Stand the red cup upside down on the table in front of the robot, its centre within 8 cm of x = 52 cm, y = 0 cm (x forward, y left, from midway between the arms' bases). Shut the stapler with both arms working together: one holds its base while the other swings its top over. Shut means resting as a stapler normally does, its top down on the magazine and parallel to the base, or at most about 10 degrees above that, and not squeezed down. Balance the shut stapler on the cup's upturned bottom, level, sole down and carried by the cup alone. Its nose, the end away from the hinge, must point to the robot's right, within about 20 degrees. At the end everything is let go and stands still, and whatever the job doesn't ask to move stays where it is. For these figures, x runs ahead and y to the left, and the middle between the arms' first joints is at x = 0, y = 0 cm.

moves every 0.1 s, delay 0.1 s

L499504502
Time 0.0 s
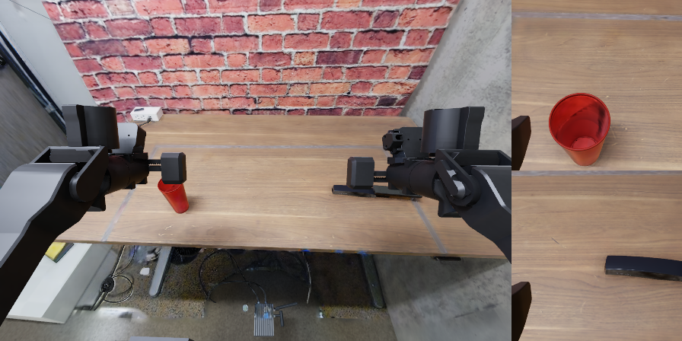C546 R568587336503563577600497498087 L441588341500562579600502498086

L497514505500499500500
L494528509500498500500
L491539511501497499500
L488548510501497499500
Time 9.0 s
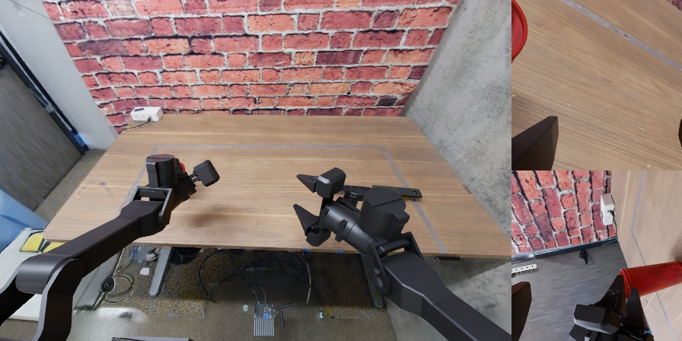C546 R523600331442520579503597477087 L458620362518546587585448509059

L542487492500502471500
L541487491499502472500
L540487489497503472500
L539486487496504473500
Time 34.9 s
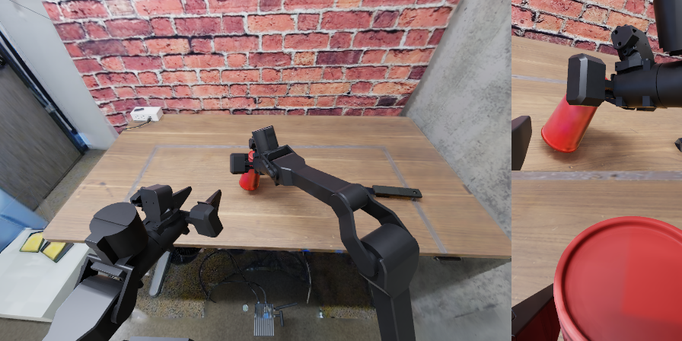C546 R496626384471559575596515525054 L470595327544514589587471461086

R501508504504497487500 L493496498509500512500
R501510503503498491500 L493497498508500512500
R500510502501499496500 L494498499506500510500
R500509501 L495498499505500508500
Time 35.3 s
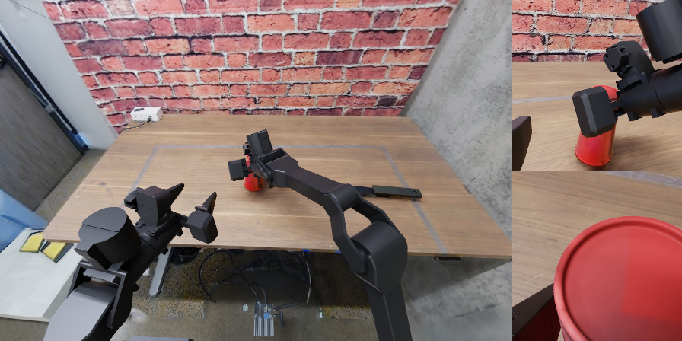C546 R496630385476560576595499530054 L467593327542511590591491459086

R500508500 L497499499503500505500
R500506500
R500505500
R500504500
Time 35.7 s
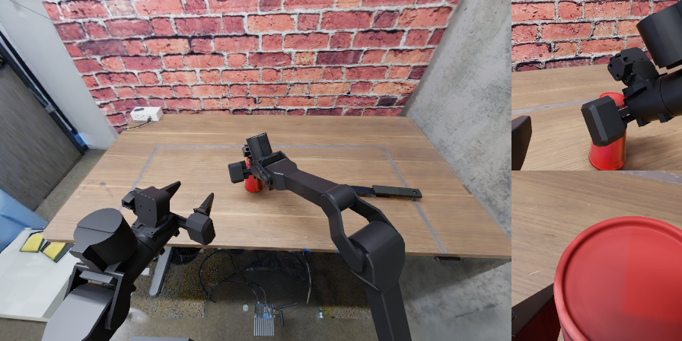C546 R496632385476560577595498531054 L466593327542510590591498458086

R500504500500500499521
R500503499500500499521
R501504499499500499512
hold
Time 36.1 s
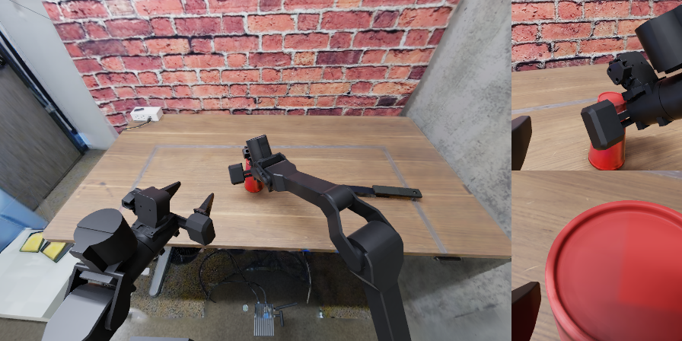C546 R496634385477560576595498530076 L466593327542510590591498458086

hold
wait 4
R499499500
R500497498
R500494497
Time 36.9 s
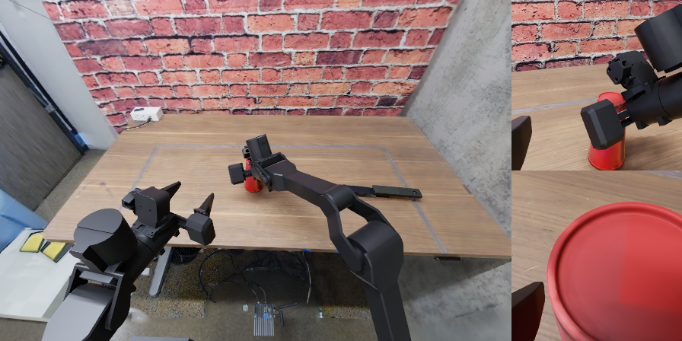C546 R496633385477560576595498531074 L466593327542510590591498458086

R502492494
R503490492
R503489492
R503490492
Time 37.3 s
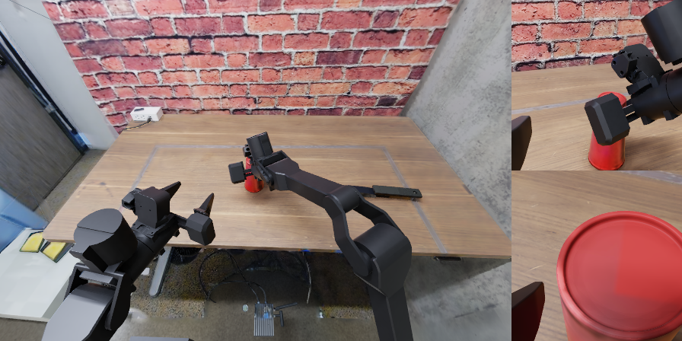C546 R497630383477560576595498531074 L466593327542510590591498458086

R502494494
R501494495
R501493495
R502493495
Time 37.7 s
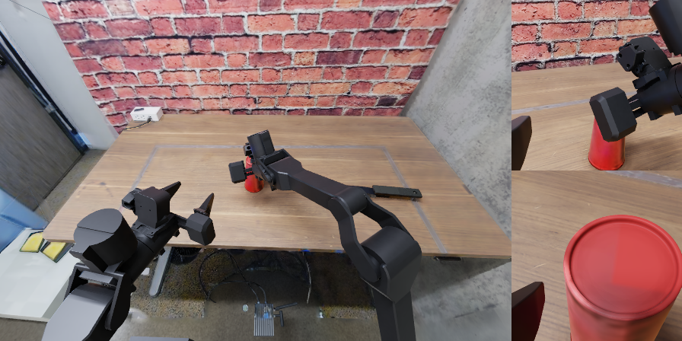C546 R498627380477560576595497531074 L466593327542510590591498458086

R502494495
R502495495
R502495496
R501496496
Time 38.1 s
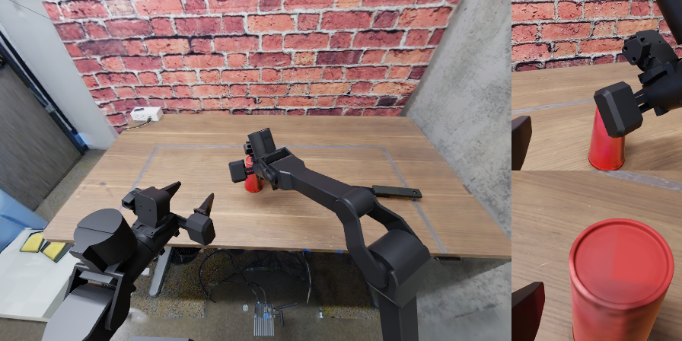C546 R498624379477560576595497531074 L466593327542510590591498458086

R501497496
R501497497
R501497497
R501496497
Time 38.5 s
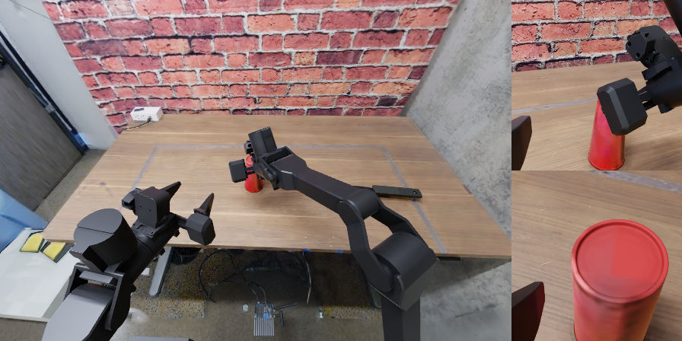C546 R499622377477560576595497531074 L466593327542510590591498458086

R501496497
R501497497
R501497497
R501497497
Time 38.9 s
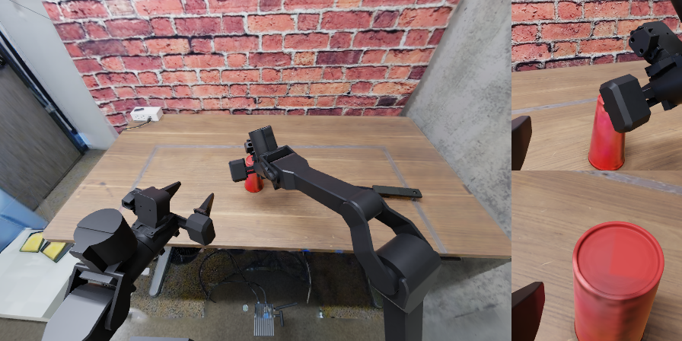C546 R499621377477560576595497531074 L466593327542510590591498458086

R501497497
R501497497
R501498497
R501499498
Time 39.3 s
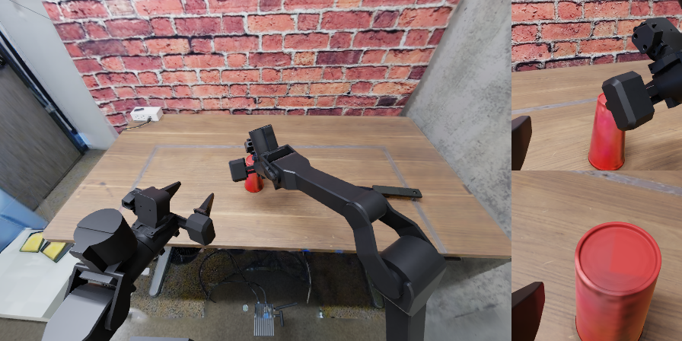C546 R499619375477560576595497531074 L466593327542510590591498458086

hold
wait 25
R506499502499503501500
R524501510495510504500
R546501518491519508500
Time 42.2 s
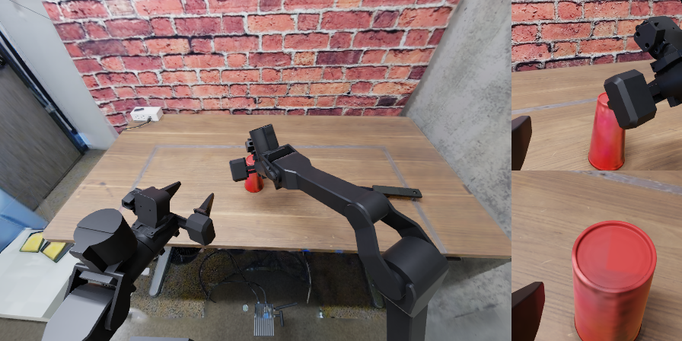C546 R501619376479561576596499528074 L466593327542510590591498458086

R566502522487527511500
R579502520486532513500
R586501515486536513500
R585500507487536513500
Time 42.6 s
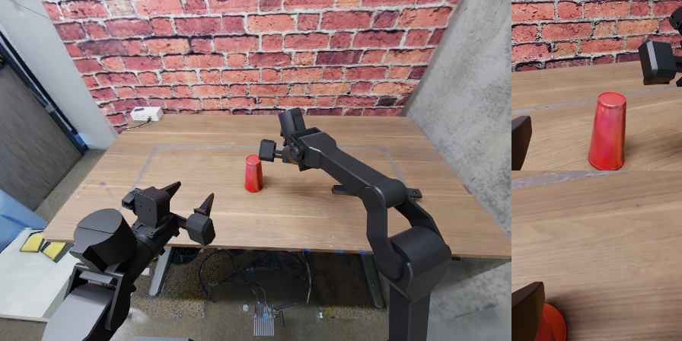C546 R528619383498572569598515488074 L466593327542510590591498458086

R576499500489533512500
R560500496492526509500
R536500496495516506500
R514501499498506502500
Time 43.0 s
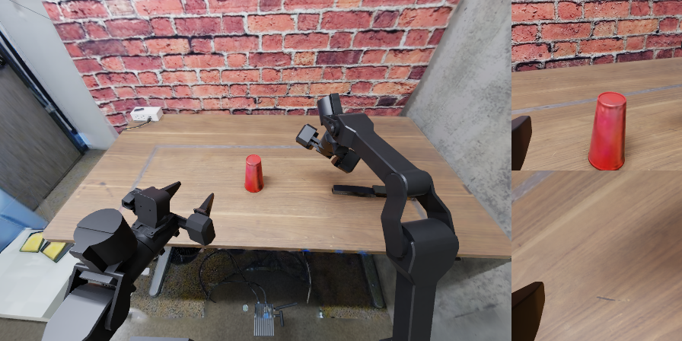C546 R554618384513581557582523448074 L466593327542510590591498458086

hold
hold
hold
hold
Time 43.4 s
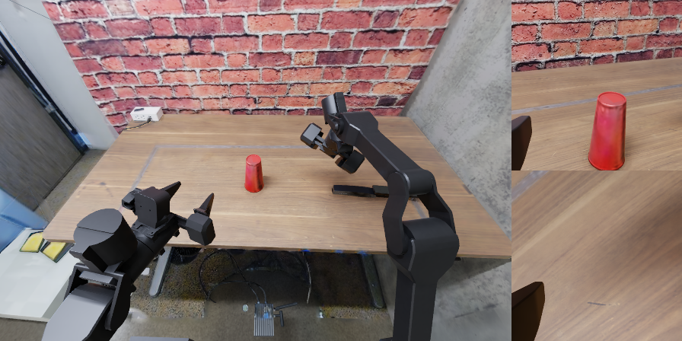C546 R557618383515582555579523443074 L466593327542510590591498458086

R506502499499503501500
R524508496497511504500
R547514491495522507500
R566519485494532509500
R575523478493538511500
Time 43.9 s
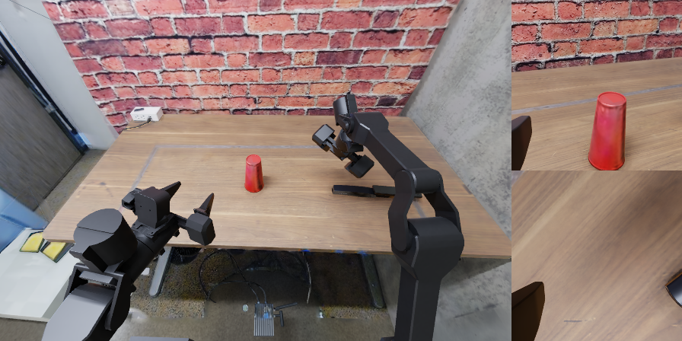C546 R569622381520586547565525428074 L466593327542510590591498458086

R577523472493540511500
R574521467493540510500
R563518467494536508500
R548513472496529506500
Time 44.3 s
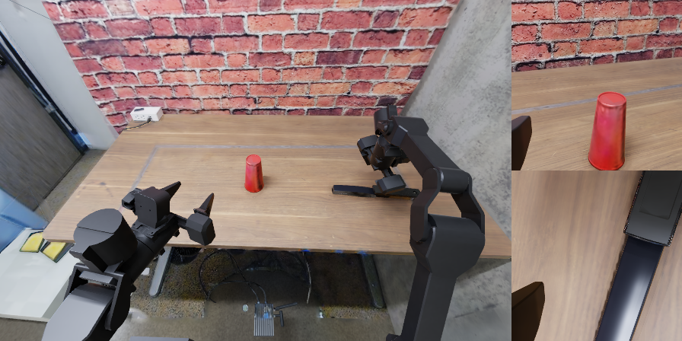C546 R599630370529593524513521403074 L466593327542510590591498458086

R528508481498518504500
R511503492499507502500
R501501499
hold
